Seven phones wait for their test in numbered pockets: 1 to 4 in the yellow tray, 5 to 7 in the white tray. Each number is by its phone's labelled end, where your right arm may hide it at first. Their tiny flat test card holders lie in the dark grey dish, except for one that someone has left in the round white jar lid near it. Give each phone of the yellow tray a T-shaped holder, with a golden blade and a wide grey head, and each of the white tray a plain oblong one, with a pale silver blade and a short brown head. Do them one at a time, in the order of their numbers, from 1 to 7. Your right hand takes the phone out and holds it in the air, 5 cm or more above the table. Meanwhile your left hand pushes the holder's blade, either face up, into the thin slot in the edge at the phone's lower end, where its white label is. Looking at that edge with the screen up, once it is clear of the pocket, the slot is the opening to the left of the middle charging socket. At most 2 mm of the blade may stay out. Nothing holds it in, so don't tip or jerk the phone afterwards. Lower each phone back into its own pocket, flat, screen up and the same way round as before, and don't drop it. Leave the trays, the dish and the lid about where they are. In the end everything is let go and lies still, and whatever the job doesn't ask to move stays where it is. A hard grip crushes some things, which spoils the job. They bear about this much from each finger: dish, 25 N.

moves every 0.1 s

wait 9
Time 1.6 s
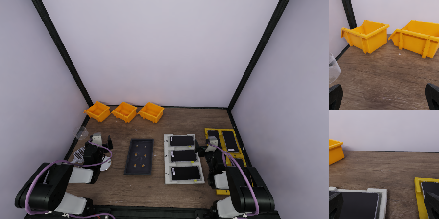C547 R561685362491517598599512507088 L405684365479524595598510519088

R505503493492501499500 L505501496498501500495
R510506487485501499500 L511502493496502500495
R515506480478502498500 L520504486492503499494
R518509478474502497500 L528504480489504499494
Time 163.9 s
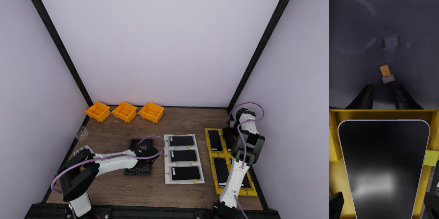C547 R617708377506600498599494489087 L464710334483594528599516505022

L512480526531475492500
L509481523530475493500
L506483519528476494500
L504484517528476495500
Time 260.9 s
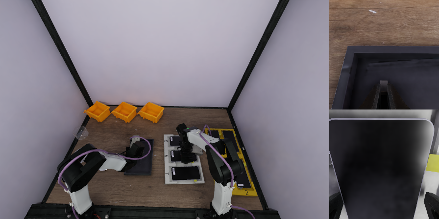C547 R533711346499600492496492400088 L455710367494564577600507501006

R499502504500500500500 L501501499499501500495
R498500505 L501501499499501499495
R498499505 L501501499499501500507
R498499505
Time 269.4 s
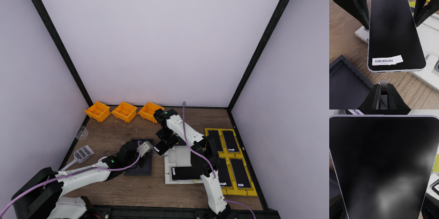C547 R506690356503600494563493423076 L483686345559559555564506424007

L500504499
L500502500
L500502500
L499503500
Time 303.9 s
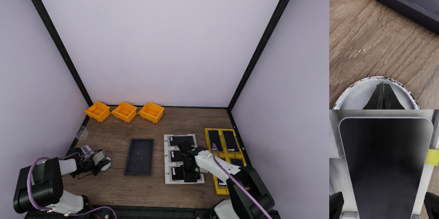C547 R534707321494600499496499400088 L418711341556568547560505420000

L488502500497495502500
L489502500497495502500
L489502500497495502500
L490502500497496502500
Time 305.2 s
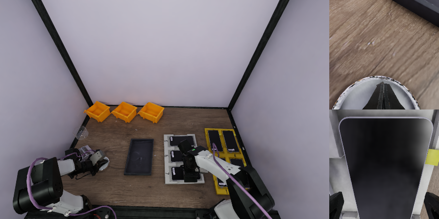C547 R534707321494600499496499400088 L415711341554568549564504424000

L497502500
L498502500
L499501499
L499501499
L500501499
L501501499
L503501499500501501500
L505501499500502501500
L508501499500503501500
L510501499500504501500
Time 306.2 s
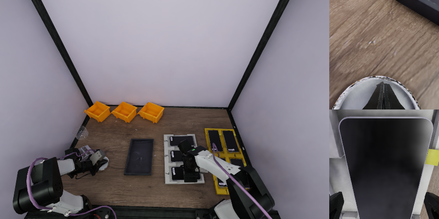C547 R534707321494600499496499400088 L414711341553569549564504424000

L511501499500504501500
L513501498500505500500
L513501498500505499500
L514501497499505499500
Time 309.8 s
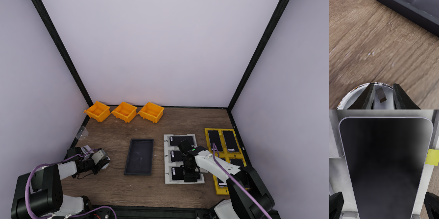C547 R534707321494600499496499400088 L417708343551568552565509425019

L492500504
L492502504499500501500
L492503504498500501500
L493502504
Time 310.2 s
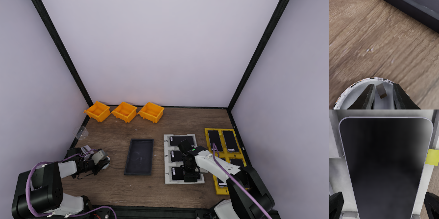C547 R534707321494600499496499400088 L417710342551569551565507424019

L493501504499500501500
L493500504
L493500504499500501500
L493499505
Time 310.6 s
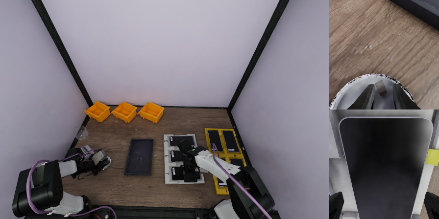C547 R534707321494600499496499400088 L417711341552570549565505424019

L494498505
L493496506
L494496505
L494496505
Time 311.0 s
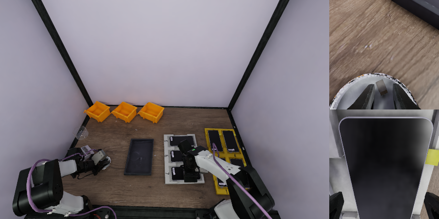C547 R534707321494600499496499400088 L416711342552570549565505424019

L494497505
L496499503
L498501500
hold
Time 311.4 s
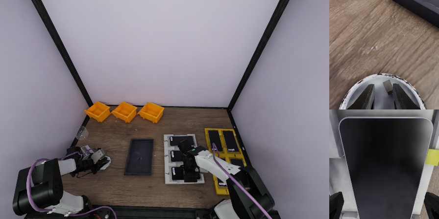C547 R534707321494600499496499400088 L415710343552570549565506424019

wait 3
L501500500
L502500500
L503500500500501500500
L504500500
L503501500
L503501500
L502502500
L502502500
L502503499499500500500
L502503499
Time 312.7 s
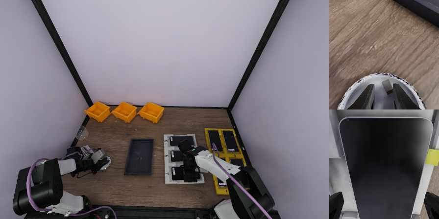C547 R534707321494600499496499400088 L415711343552570549565505424019

L502504499
L502505499498500500500
L502505499
L502504499498500499500
L502504499
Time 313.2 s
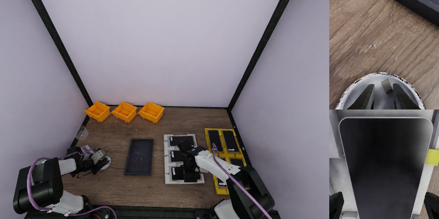C547 R534707321494600499496499400088 L416711343552570548565504424019

L502503499
L502503499
L502503499
L501503499
L501503499
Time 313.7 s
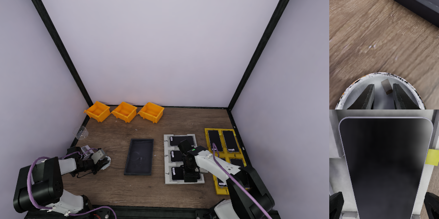C547 R534707321494600499496499400088 L416711343553570548565504424019

L501503498
L501503498
L500503498
L500499500501500502500
L501496501502500502500
L501496501502500502500
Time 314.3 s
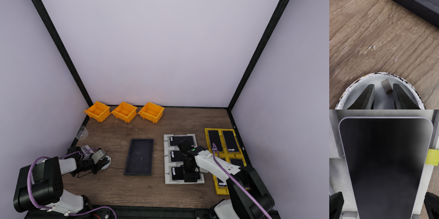C547 R534707321494600499496499400088 L416711343553570548564504424019

L500495501502500502500
L500496501
L502496500
L502496500
L501497500
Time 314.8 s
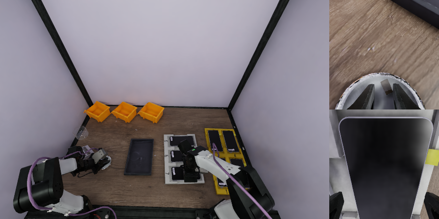C547 R534707321494600499496499400088 L417711343552571548564505423019

L500497499
L500498499502500500500
L500498499
L501499499501500500500
L501499498
L501500498
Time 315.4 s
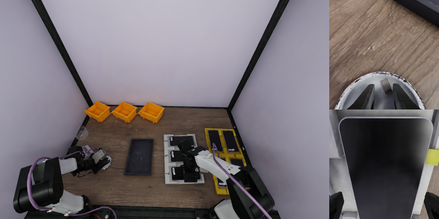C547 R534707321494600499496499400088 L416711343552571548564505423019

L501500498500500499500
L501501498
L501501498
L501502497
L501502497
L501502497
L501502497
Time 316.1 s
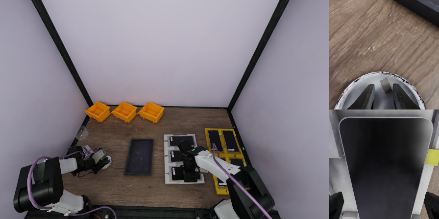C547 R534707321494600499496499400088 L416711343552571548564505423019

L501502497
L501502497
L501502497
L501502496
L502502496
L502502496
L502502496
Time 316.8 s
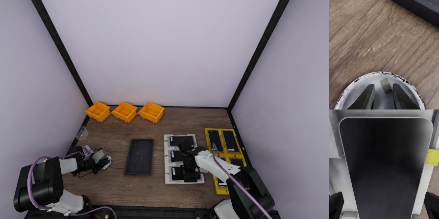C547 R534707321494600499496499400088 L417711343552570548564506423019

L501502496
L501502496
L501502497496500501500
L501503497495500502500
L501503498493500504500
L499503499492499506500
L499503500490499509500
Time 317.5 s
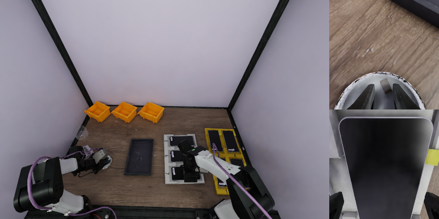C547 R534707321494600499496499400088 L417711343552571547563506422019

L498503500488498511500
L496503500487497511500
L495503500487496512500
L494503499487496512500
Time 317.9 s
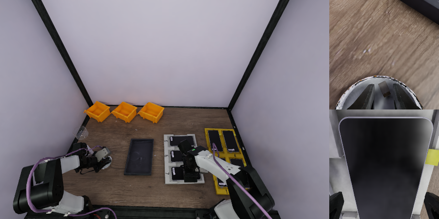C547 R534707321494600499496499400088 L418712344546579541561505421019

L494503499488496512500
L494503499489496511500
L494503499490495510500
L494503499491496508500
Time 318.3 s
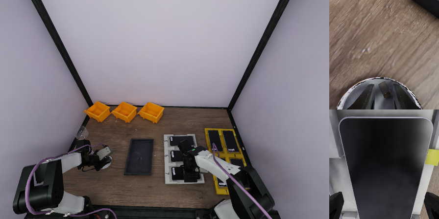C547 R534707321494600499496499400088 L419712344540585536561505421019

L493503499492496507500
L493503499494496505500
L494503499495496504500
L494503499495496504500
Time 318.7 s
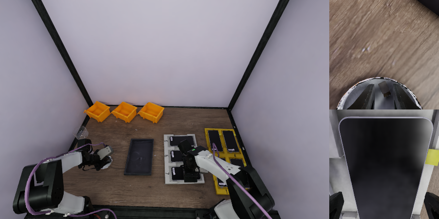C547 R534707321494600499496499400088 L419712344538586534561504421019

L494502499495496504500
L494502499495496504500
L494502499495497504500
L494502499496497504500
L494502499496497504500
L494502499496497504495
L494503499496497504495
L494503499496497504494
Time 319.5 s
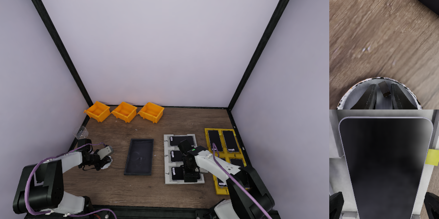C547 R534707321494600499496499400088 L418712344537586534561504421015

L494503499496497504495
L494503499496497503495
L494503499496497503495
L494502499496497503495
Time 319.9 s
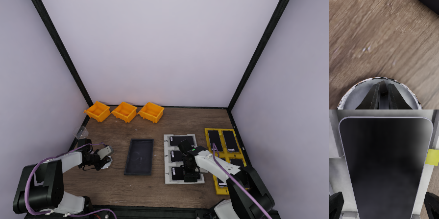C547 R534707321494600499496499400088 L418712344537586534561505421009

L494502499496497503495
L494503499496497503495
L494503499496497503495
L494502499496497503507
L494502499496497503500
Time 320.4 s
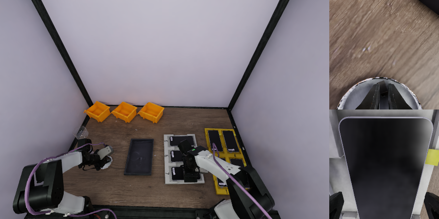C547 R534707321494600499496499400088 L418712344537586534561504421008

L494502499496497503500
L495503499496497503500
L495503499496497503500
L495502499496497503500
L495502499496497503500
L495502499496497503500
L495499501498498504500
L495496502499498504500
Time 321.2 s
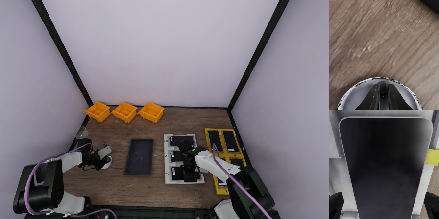C547 R534707321494600499496499400088 L418712344537587533562504422008

L495492504502498504500
L495487505504498504500
L495475505501498503500
L497465506499498502500
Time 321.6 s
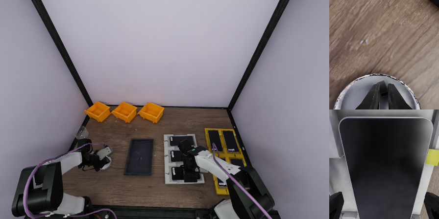C547 R534707321494600499496499400088 L417712341533589530563503422008

L508459513500499500500
L517456522503499499500
L532466524505500499500
L540475523505499498500
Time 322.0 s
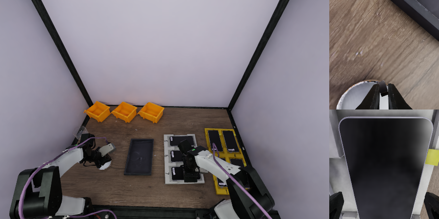C547 R534707321494600499496499400088 L423705342533591524561499420008

L544480526507498498500
L544479532509496498500
L544478538512495497500
L545477543513495497500
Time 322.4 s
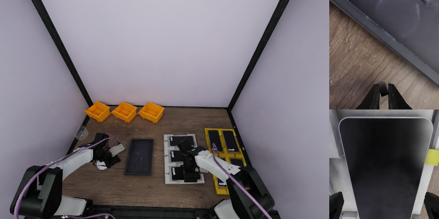C547 R534707321494600499496499400088 L437706342533592520559497419008

L535477542514495496500
L537476543514495495500
L540476543514495495500
L549476544514497495500
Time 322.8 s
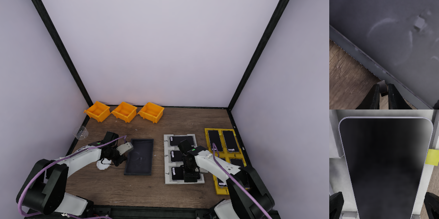C547 R534707321494600499496499400088 L444707344531593522560498420008

L543475540514498494500
L544474540514497493500
L543474540513496493500
L545475541513497493500
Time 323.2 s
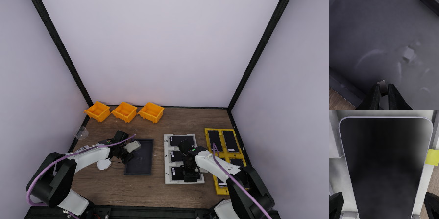C547 R534707321494600499496499400088 L456707348530593523559500419008

L543482538513498492500
L535487534513498492500
L527488532512497492500
L523488530512498492500
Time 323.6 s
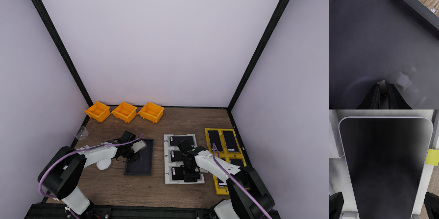C547 R534707321494600499496499400088 L462711350530592524560501420008

L521487528512498492500
L520486528513499492500
L519488527512499492500
L519490527512500493500
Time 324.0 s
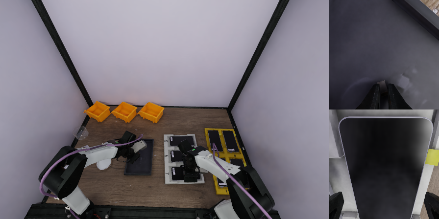C547 R534707321494600499496499400088 L462711351530593524561501421008

L519491526511500493500
L519492526511500493500
L519493526511500493500
L519494526511500493500
L518495526510500493500
L518496525510500494500
L518497525510500494500
L518498525510500494500
L518498525509500494500
L518498525509500494500
L518498525509500494500
L518497525510500494500
L518496525510500494500
L518496525510500494500
L518497525510500494500
L518498525510500494500
L518497525510500494500
L518497525510500494500
L514497519507500495500
L510498513505500496500
L507499509503500498500
L504500505502500499500
L502500503501500500500
L500500500500500500500
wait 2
L501500501500500500514
L501500500500500500511
L501500501500500500508
